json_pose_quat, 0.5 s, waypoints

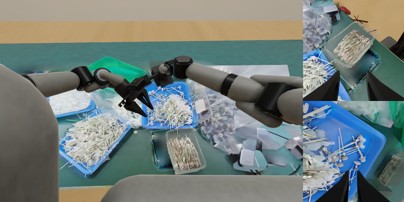R 641 29 148, 38 18 -91, 78 46 42, 11. L 413 76 212, -40 -71 -58, -81 57 -14, 36. Base. Camera 64 61 621, 70 0 -72, 0 -100 0
{"right": {"position": [0.641, 0.029, 0.148], "rotation": [0.120, 0.488, 0.846, 0.178], "gripper": 0.011}, "left": {"position": [0.413, 0.076, 0.212], "rotation": [0.373, 0.380, -0.804, 0.266], "gripper": 0.036}, "base": [0.000, 0.000, 0.000]}

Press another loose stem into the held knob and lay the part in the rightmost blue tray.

{"right": {"position": [0.640, 0.028, 0.150], "rotation": [0.119, 0.489, 0.846, 0.175], "gripper": 0.012}, "base": [0.000, 0.000, -0.001]}
